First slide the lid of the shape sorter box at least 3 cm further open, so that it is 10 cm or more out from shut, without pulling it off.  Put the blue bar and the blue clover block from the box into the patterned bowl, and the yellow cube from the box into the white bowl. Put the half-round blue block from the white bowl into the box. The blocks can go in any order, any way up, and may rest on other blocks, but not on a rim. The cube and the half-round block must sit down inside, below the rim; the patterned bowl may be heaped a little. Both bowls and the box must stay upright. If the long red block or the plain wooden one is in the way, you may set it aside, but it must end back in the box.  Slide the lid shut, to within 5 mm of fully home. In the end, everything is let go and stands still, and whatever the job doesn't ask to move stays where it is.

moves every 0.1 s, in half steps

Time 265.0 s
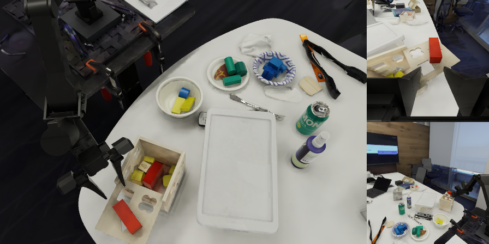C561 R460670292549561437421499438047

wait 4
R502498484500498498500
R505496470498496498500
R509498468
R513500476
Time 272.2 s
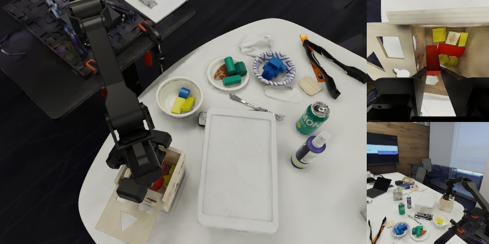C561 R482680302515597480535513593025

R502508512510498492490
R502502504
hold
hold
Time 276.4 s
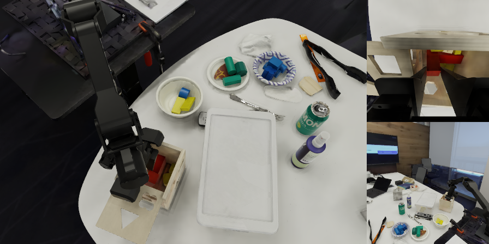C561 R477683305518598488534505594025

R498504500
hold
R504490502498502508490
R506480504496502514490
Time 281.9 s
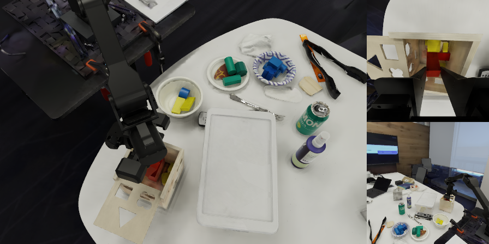C561 R479675313505599484533513593025

hold
hold
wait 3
R500500504500502500506
R504500508
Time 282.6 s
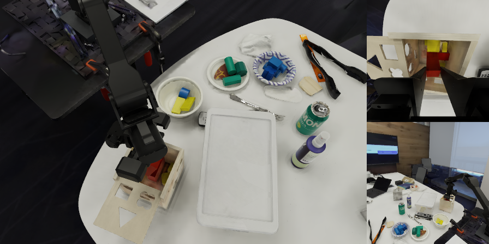C561 R479674313505599484534513593026

R504500510
R506502514
R506500514
R506500514
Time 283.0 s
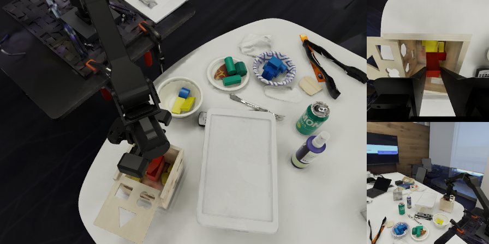C561 R480674316505599484534513593026

R508500514
R506500514
R504500508
hold
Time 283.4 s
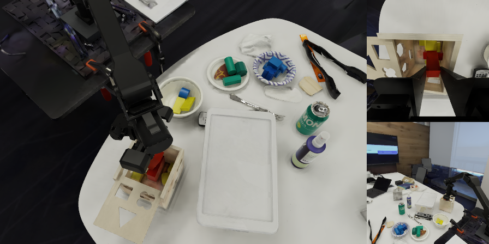C561 R481674318505599484534513593026

hold
hold
hold
R504502500500498500490
hold
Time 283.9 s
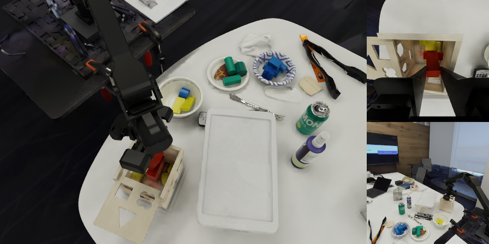C561 R481674318505599484534513593026

R506500500
R504500498
R510496494
R514492490
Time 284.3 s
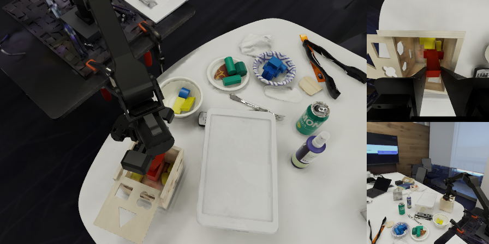C561 R482674317505599484533514593025

R511492478496500500490
R509496470492500500490
R503500460490500500490
R499502454488500498490
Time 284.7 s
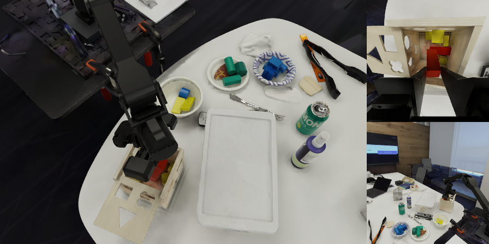C561 R483674311505598479534518592025

R499502452486500498490
R499504454486500500490
R501500472492500500490
R502500490
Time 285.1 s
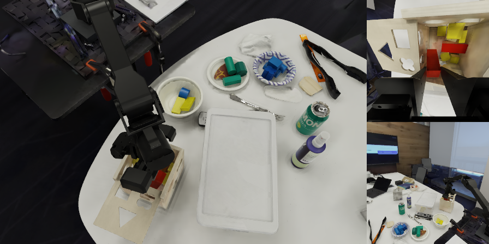C561 R483674303506596472534525591025

hold
hold
hold
R506520496494496492490
R512540488486494484490
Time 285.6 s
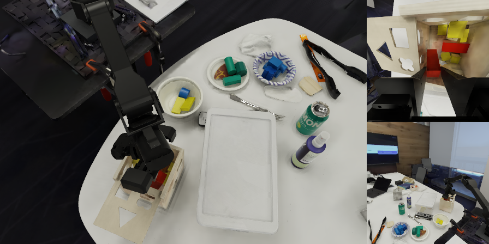C561 R483677303509595469534526590025

R514534484488494486490
R510516482494498494490
R507502480
R507500478
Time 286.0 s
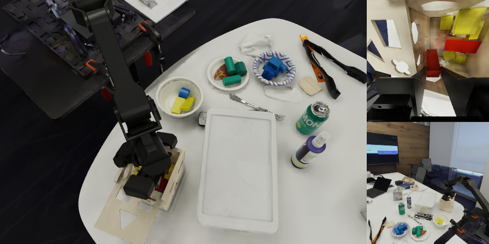C561 R485681300514593466534527590025

R507500478
R507498478
R505500478
R505498478
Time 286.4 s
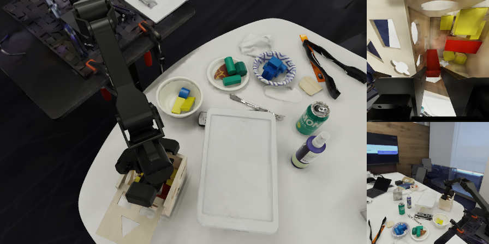C561 R487681296514593466534527590025

R490504498506500500490
R476512515512500500490
R471518519514502500490
R478514513512502498490
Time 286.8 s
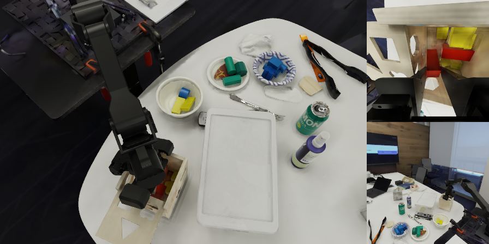C561 R482683297513595473535521591025

R490508506506500498490
R496502500
hold
hold
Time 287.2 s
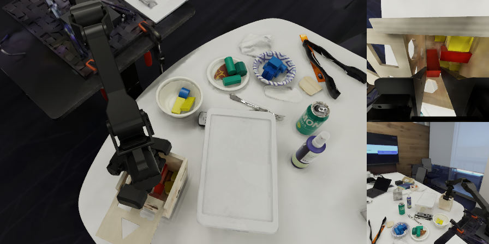C561 R481684298514596475535519592025

hold
hold
R500500500500500500514
R500500500500500500509
R500500500500500500505
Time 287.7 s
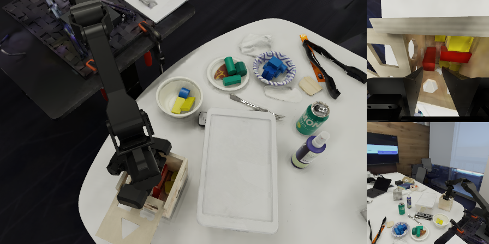C561 R481684298514596475535519592039

R500498500500500500494
R500502500500500502505
hold
hold
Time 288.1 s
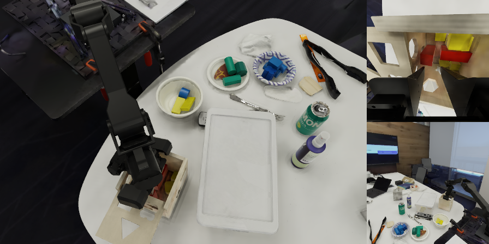C561 R482684298514596474534520592033

hold
R496482506
R494462512
R491454520504502504510
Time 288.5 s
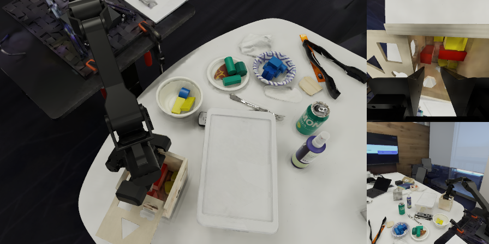C561 R481681299514596475534519592033

R491458528506504508510
R491470544512506518506
R490476556517510526500
R495488536512506518500
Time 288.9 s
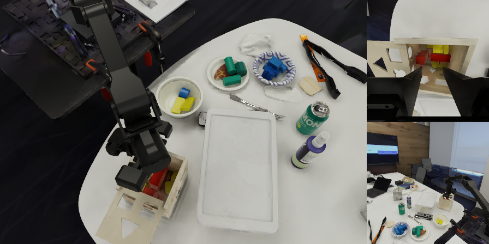C561 R479673308500598483536516592043

R498496512504502506500
hold
hold
hold
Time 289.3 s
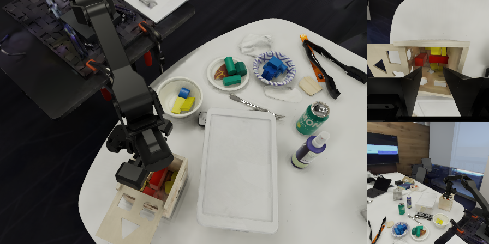C561 R479673308499599483536516592043

hold
R494512504504500500500
R488522504508500496500
R478540505514500492500
R472554507518500492500
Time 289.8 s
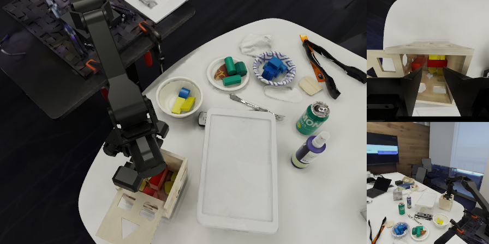C561 R476679310502600490537508593043

R480548505512498496500
R492536502506498498500
R500532500
R500532500
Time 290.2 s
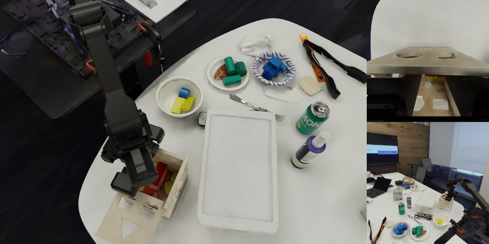C561 R474686311503600495536503593043

R498520500
R500506500
R500498498502500500495
R500498498502500500495
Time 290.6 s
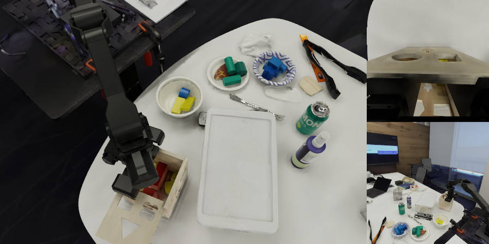C561 R474688310503600495536503593040

R500498498500500500492
R500498502500500500492
R500498498498500500495
R500500500500500500492
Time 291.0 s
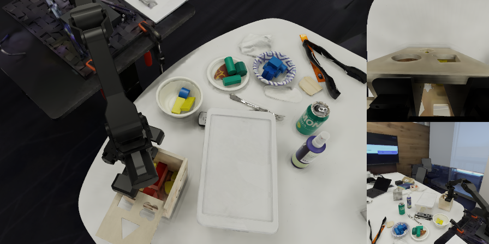C561 R474688311503600496536503593027

R500500500500500500492
R500498498500500500492
R500502502500500500493
R500500498500500500495
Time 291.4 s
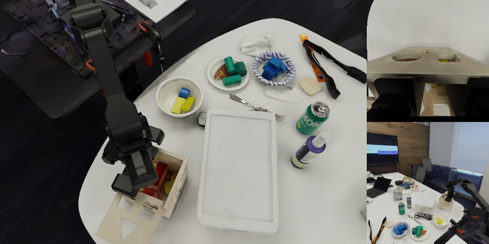C561 R474688310503600496536503593025

R502500500500500500495
R502498500500500500506
hold
hold
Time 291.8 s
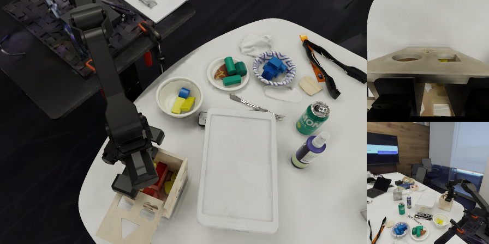C561 R474688310503600496536503593025

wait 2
R504488500498500500500
R510474496496500498500
R512458496494500498500
R512444494492500496500
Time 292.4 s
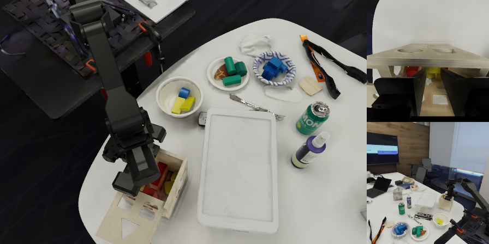C561 R476682310505600493536505593025

R512422500490502500500
R512406506488502504500
R515408524490500508500
R513418538490502510500
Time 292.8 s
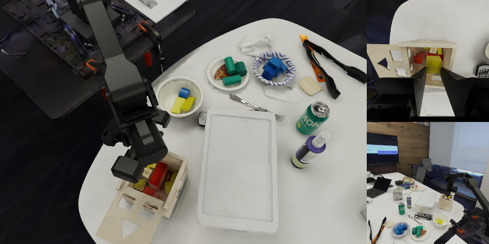C561 R479665312502599485536513593025

R514456574502502508500
R519482605512500506500
R519502621516500506500
R521504625516500506500
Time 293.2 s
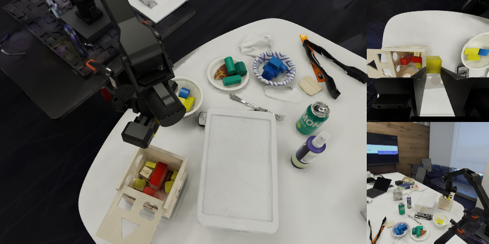C561 R482660332496600491535509593025

R523506625516500506500
R523508625516502506500
R523520621512502502500
R523532617508500498500
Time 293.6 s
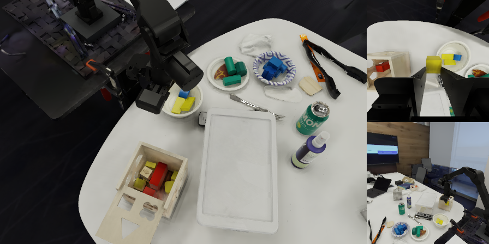C561 R487662357493600500535503594025

R525550611502500494500
R529562607498500492500
R524552581498500492500
R516538556498500494500
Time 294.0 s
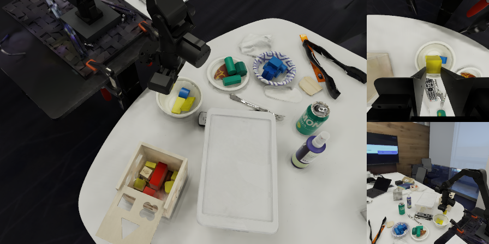C561 R492672375498600499535502594025

R507518524
R500508510
hold
hold
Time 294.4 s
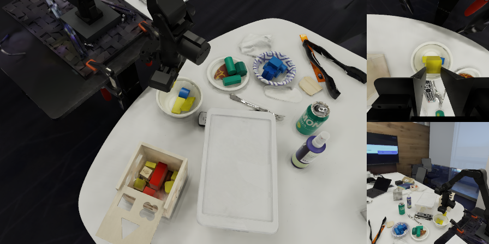C561 R492674377499600499536502593025

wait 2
R498514500
R498530502
R498558504502502500500
R496578504
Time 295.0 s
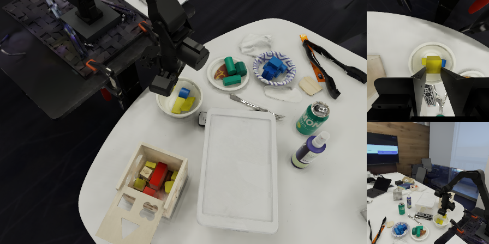C561 R492682378499600499536502593025

R496576504
R496564502500502500500
R500548502
R500540502
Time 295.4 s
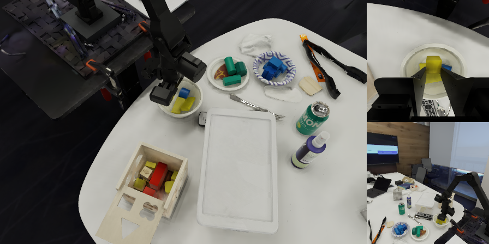C561 R491693378499600499537502593025

R500534502
R498534502
R498522500
R498508502
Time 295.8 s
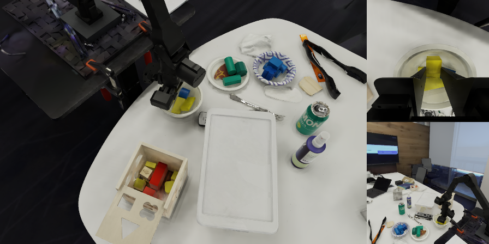C561 R491698378499600499537502593025

R500500500500500500516
R500500502500500500516
R500502502500500500510
hold
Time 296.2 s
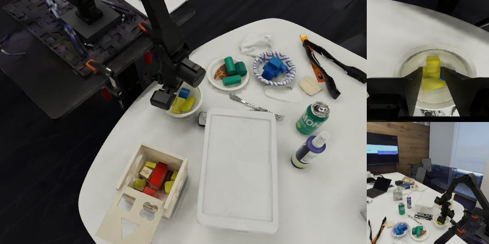C561 R491698378499600499537502593041

hold
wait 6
R498488500
R498476502
R500448500
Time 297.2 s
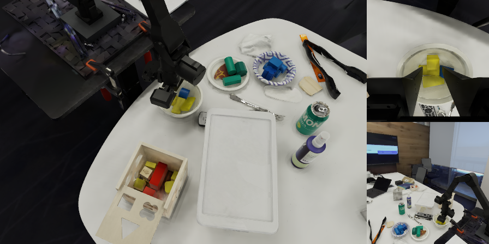C561 R491695378499600498537502593041

R498428502
R504432502502486500500
R510446502504472498500
R514468504506450498500
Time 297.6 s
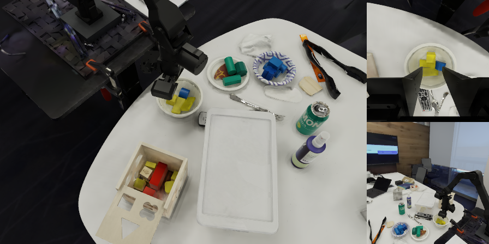C561 R492683379499600501524499597041

R514480504506436496500
R516490506508430496500
R516492508508430496500
R518494508506430494500
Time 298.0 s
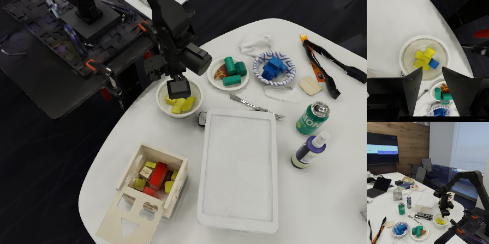C561 R495681380501600507477493597041

R518496508506430492500
R518496510508430492500
R520496511506430490500
R518500510506430488500
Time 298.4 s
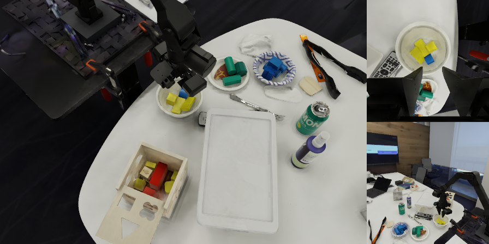C561 R498681382502599515434491575041

R518502510506430488500
R516500506504446490500
R510500504504462494500
R504500502502482498500
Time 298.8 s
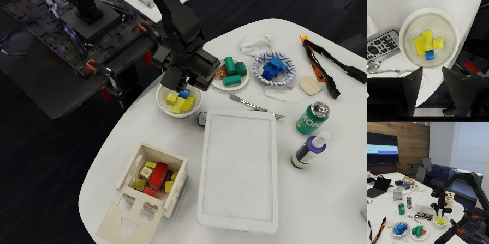C561 R501681384503598519413493548041

hold
hold
hold
hold
R502512502500496494500
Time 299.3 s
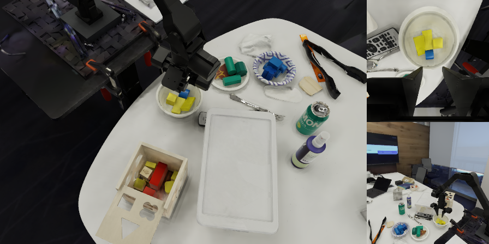C561 R501681384502598520412492547041

R504526504500494490500
R504550510500486484500
R504564512501482480500
R502562512500484482500
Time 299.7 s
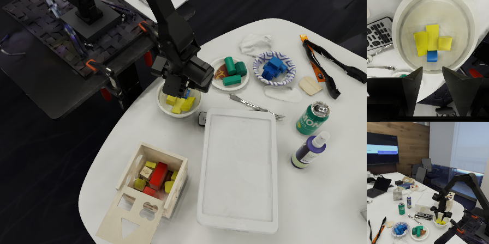C561 R501691386512597521408503538041

R502550506500490488500
R502538504500496496500
R502532502
R502530502
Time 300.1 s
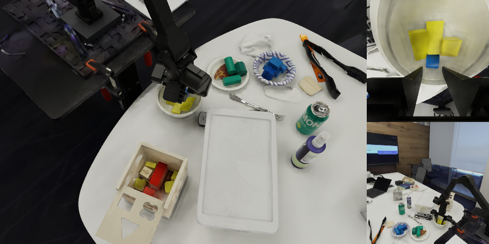C561 R501699387514597522407506536041

R502530500
R502518500
R500506500
R498500500500500500495
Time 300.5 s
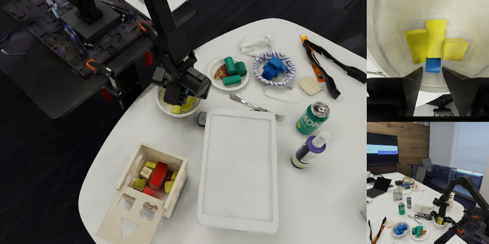C561 R502702387514597522407506536040

R500500500500500500495
R500500500500500500491
R500500500500500500491
R500500500500500500491
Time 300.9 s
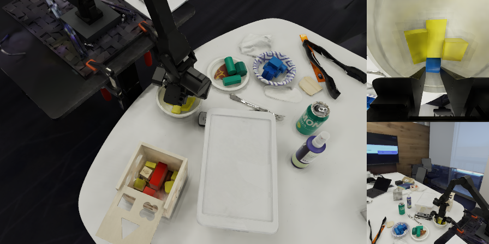C561 R502702387515597522407506536028

R500500500500500500491
R500500500500500500495
R500500500500500500491
R500500500500500500495
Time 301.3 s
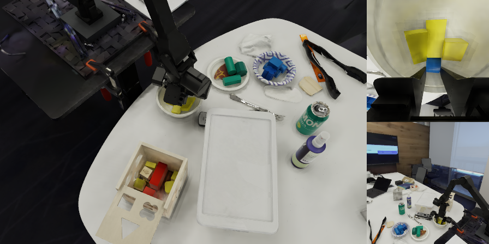C561 R502702387515597522407506536026

R500500500500500500495
R500500500500500500495
R500500500500500500505
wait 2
R500478500
R498458500
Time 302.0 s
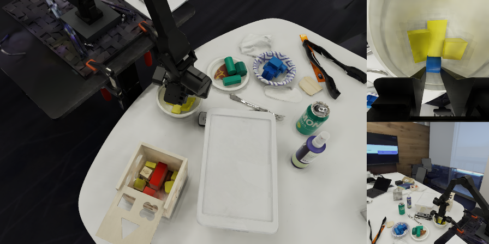C561 R502699386515597521407507536026

R494436494
R490426490
R485412480
R481404471498500502500
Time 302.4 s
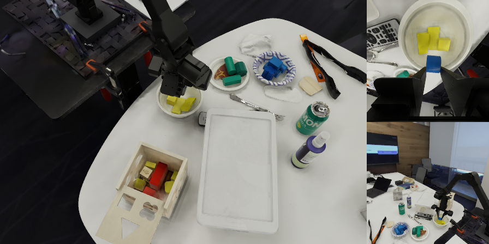C561 R500683383515597521407506536026

R479396453490500506500
R478394439482500512500
R476412419480502511500
R475434407480502511500
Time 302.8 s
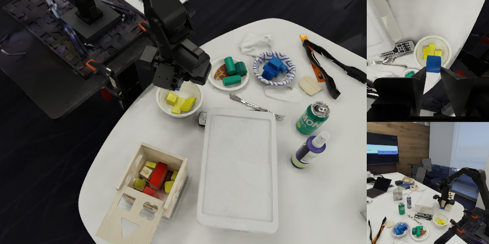C561 R497666372509599512407504536026

R473464393480502509500
R473484387480502509500
R469498377478502509500
R467500373478502509500
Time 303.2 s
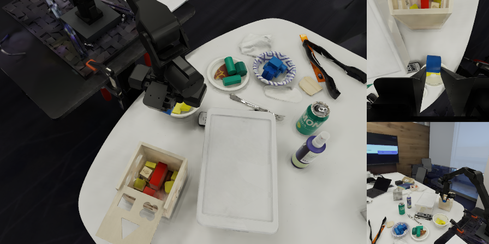C561 R492662350503600498407504536026

R469500375480502509500
R469500375480502509500
R471502375480500509500
R469502375478500507500
